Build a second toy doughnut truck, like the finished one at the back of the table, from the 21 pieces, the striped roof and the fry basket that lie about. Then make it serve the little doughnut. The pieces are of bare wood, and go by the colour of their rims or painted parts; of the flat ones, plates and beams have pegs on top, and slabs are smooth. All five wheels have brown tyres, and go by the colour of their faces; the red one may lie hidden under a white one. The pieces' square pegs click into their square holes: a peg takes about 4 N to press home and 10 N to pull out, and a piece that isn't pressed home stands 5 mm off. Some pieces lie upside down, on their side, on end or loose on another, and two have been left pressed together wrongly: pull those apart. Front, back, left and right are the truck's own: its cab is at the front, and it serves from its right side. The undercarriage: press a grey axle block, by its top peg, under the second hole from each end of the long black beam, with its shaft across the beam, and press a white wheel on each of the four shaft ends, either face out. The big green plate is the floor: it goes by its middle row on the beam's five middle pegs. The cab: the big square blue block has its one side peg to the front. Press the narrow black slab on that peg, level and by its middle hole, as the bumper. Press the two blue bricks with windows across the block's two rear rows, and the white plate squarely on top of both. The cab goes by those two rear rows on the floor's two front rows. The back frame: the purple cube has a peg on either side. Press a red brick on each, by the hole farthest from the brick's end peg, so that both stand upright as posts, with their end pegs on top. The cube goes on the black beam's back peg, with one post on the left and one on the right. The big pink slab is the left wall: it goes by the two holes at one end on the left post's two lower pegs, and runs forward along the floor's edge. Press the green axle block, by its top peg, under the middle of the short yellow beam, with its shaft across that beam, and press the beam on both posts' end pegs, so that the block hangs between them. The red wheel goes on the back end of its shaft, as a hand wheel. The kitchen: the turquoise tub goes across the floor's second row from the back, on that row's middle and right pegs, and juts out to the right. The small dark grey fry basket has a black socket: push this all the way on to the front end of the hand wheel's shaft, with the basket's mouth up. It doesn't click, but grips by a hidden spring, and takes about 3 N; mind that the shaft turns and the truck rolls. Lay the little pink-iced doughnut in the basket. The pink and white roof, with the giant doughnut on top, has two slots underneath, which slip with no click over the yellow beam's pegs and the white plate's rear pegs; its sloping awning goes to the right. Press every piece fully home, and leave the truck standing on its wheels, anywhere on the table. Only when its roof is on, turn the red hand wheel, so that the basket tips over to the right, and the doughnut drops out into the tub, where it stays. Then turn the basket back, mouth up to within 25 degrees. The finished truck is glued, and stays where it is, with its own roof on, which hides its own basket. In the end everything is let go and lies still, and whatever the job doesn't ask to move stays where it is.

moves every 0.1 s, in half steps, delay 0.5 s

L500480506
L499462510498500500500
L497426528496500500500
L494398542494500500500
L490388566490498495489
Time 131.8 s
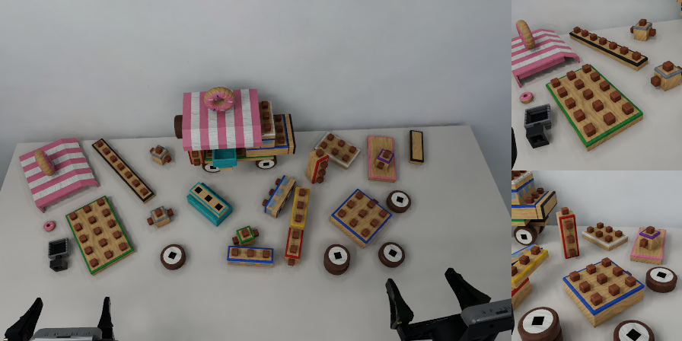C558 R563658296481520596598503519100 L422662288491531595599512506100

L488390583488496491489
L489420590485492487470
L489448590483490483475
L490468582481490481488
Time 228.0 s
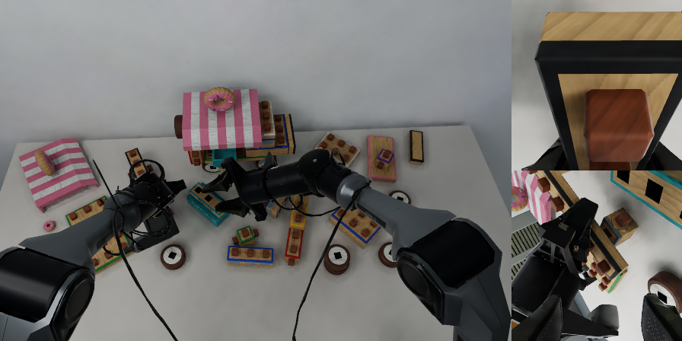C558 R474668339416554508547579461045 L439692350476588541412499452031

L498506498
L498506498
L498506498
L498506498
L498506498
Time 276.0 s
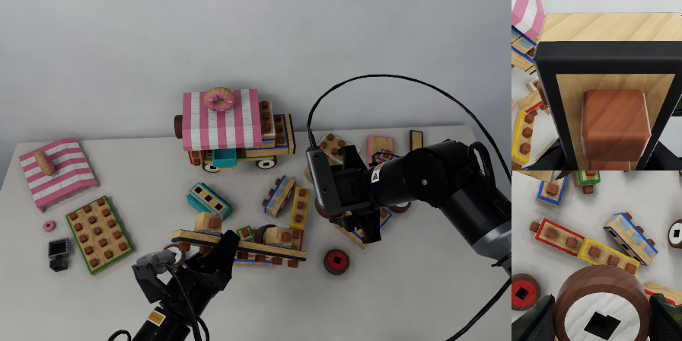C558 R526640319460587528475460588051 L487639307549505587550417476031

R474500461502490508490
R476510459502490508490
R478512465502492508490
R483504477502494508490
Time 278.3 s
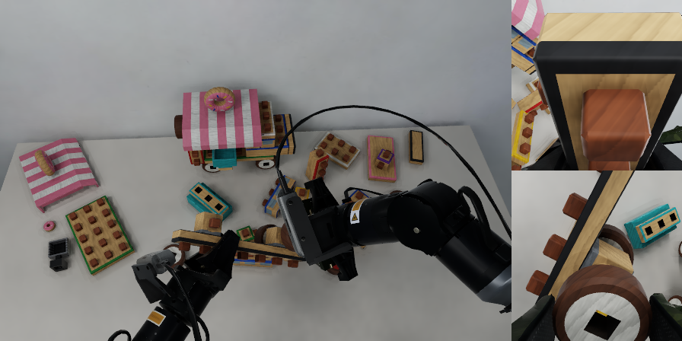C558 R514642306447582524466454582051 L487639307549505587550417476031

R494498498
R496496498
R496496498
R496498498
R496498498
R498498498
hold
R498496498
R498496500
R498496500
R498496500
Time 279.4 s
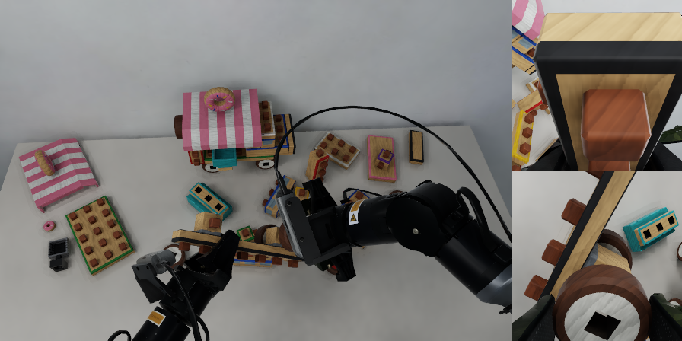C558 R513642306447581523466454582051 L487639307549504587550417476031

R498496500
R498496500
R496496500
R496496500
R494496500
R494496498
R494496500
R496496502
R498496502
R498496502
R498496502
R500496502
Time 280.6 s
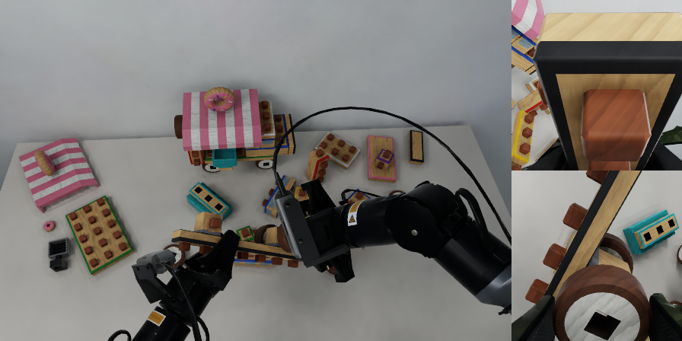C558 R512642305446581523465454581051 L487639307549504587550417476031

R500496504
R500496504
R500496504
R500496504
R500496504
R500496502
R500496502
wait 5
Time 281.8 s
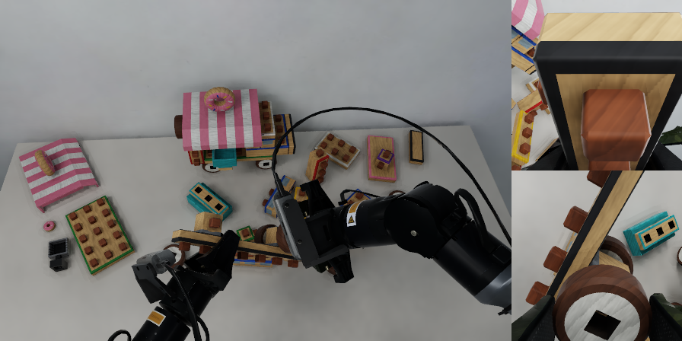C558 R512641306446581523465454582051 L487639307549504587550417476031

hold
hold
R500500502
R500500502
R500500502
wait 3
R500502500
R500504500
R500506502498498500490
R500506502
R500508500
R498506500
R498508500496500498490
R500510500
R498510500
R500500500500500500490
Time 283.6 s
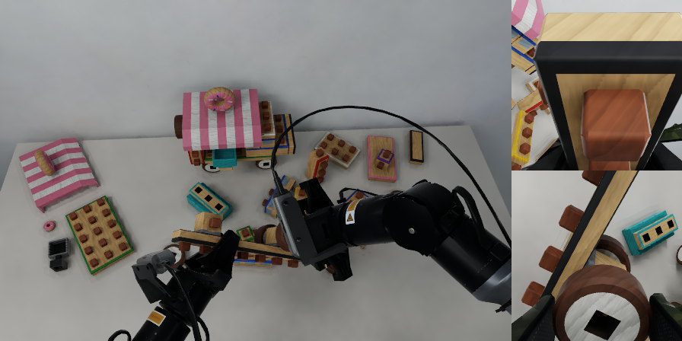C558 R512642306446581523465454582051 L487639307549505587550417476031

hold
hold
hold
R502496498
